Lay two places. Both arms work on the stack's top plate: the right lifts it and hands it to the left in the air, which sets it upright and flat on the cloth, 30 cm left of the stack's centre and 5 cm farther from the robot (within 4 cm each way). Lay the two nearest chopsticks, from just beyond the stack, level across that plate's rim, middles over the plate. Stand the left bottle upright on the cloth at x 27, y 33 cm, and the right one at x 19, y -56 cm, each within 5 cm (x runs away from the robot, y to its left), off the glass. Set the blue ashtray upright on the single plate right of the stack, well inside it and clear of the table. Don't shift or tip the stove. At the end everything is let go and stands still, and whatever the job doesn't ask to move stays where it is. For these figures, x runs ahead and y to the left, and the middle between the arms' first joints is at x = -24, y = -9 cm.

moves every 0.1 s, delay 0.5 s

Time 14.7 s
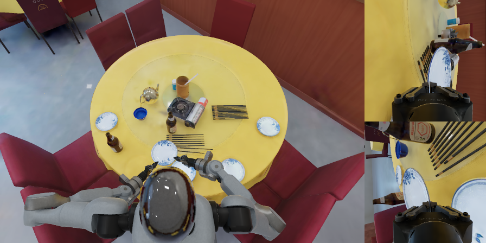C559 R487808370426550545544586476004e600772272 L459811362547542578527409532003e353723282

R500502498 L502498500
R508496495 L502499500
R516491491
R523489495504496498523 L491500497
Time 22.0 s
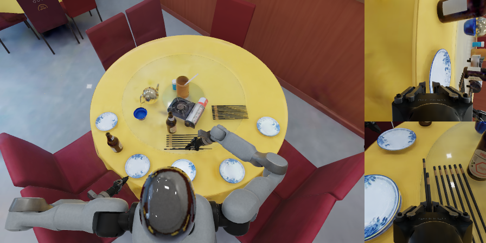C559 R502822396433574502506503600012e606740329 L408833344542550576527413542015e350706276

R433501474500494501490 L500485502509510520532
R435502475500494500490 L499485502509509521517
R436502476500494500490 L500484502509510521506
R435501476500494500490 L501485502508510520500
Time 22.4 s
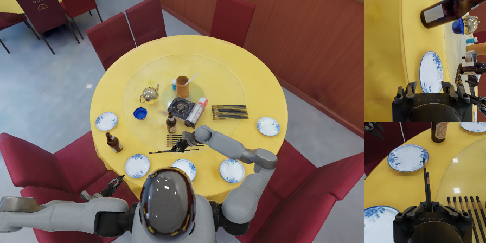C559 R477817388433574497498502600012e596743336 L404822340539551576544417534063e351693274

R436501477500495500490 L500485503509509521500
R442510479500495500490 L500485502509509521500
R449519481500495500490 L500485501509510520500
R473528490e468502501 L500485502509510520500
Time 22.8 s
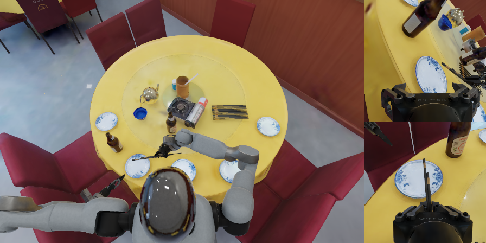C559 R450818378433574491489502599012e577748344 L402816341534553578572433515101e352687274

R492530498e485502499 L499486503509509521500
R503526504 L499486503508508519500
R501517501 L500487502507508517500
R499508499 L501491501505506512500
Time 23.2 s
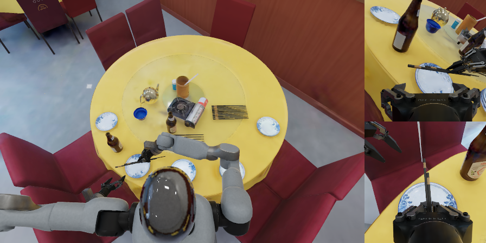C559 R425819370433573486481502598012e557751348 L400810342528552580591459495102e353682274

R500503500 L501494500504504508500
R499500501 L502496500502503504500e501500491
Re499495504 L502498501e501500491
Re499495504 L502498501
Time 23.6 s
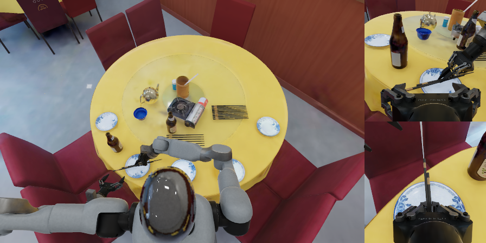C559 R420830368434574485480502598012e550753347 L398804344523549584597493477102e353680270

L503499500
L503499500
L503499501
L502499501
